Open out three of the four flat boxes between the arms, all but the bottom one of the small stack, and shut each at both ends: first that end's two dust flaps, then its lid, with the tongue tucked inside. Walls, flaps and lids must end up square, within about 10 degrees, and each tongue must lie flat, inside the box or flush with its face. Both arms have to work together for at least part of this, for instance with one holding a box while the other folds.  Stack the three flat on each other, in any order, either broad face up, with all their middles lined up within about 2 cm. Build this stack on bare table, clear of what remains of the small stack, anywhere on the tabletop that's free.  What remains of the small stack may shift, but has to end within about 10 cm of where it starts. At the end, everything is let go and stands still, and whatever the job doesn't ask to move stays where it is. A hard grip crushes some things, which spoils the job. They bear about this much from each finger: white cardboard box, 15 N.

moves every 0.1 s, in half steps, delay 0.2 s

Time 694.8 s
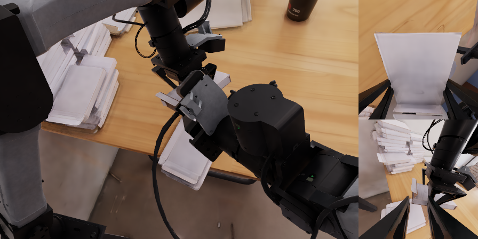C562 R493593311439539569566475571036 L494610324524590465561457433086

R492532491491490494500
R492532491491492496500
R492534491491492496500
R492534491491492496500
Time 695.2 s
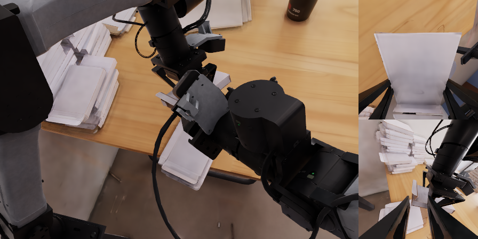C562 R493592311438539568563472573036 L494610324524590465561457433086

R492532491491492496500
R494528490491494496500
R494520490493494497500
R493510493
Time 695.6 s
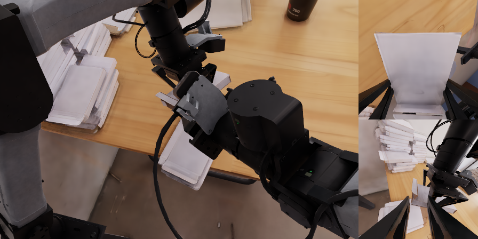C562 R493594311438541567562472574036 L494610324524590465561457433086

R494506494
R497504495
R498502497
hold
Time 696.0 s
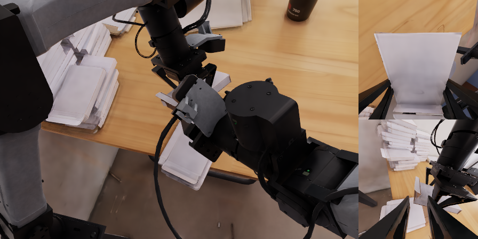C562 R492596310437543565560473575036 L494610324524590465561457433086

hold
R493504507498502504500
R485508514493506507500
R481510519494504506500
R481504522498504508500
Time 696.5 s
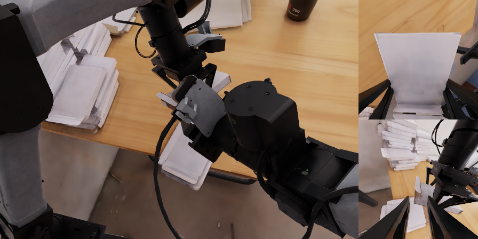C562 R492597311437543565560474576036 L494610324525590465561457433086

R486498519500504507500
R490498514499504506500
R489492505499504506500
R485490498499504506500
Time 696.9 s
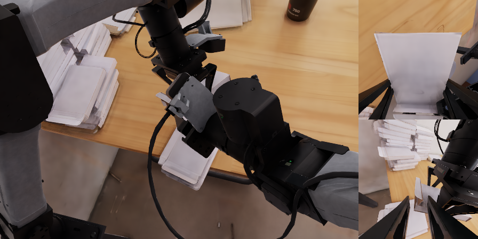C562 R489600313437544564561476576036 L494610324525590465561457433086

R482488495498506508500
R482490490495506510500
R485494491491510513500
R486494492490512514500
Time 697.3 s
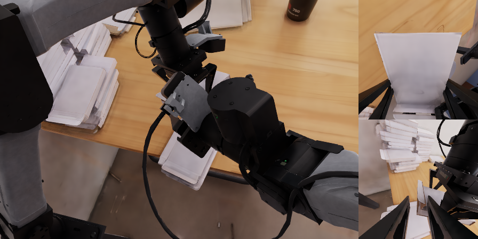C562 R487599312436543563561478576036 L494610324525590465561457433086

R486494492487514517500
R489496493484516520500
R491500494482518521500
R492500495482518521500
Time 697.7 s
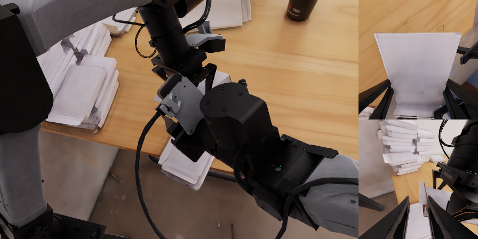C562 R485598311436543564565486575036 L494610324525590465561457433086

R491502494482516521500
R493504493484514520500
R493504493488510515500
R492504491492506510500
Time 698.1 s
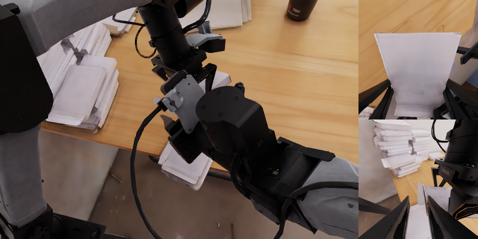C562 R485598311438542566571495571036 L494610324525590465561457433086

R492506491494502506500
R492506491496500505500
R492506491
R494506490
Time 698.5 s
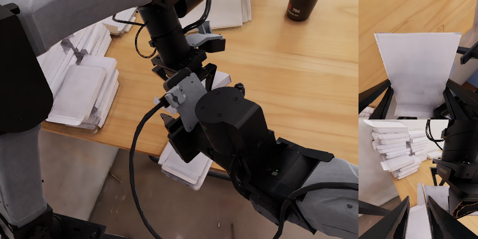C562 R485598311438542566573500568036 L494610324525590465561457433086

R495506492
R501508497
R506506501
R506504501
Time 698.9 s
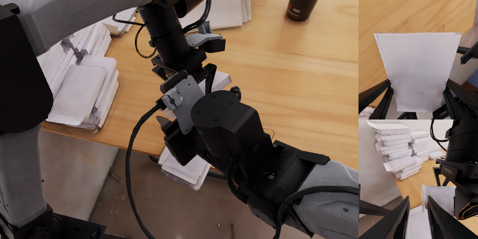C562 R483598310437541565573502569036 L494610324525590465561457433086

R508504502
R507504500
R506504501
R506504501
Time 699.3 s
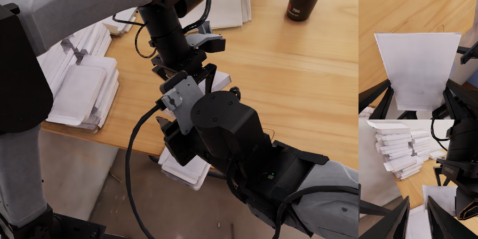C562 R483598310437541565572503569036 L494610324525590465561457433086

R506502501
hold
hold
hold
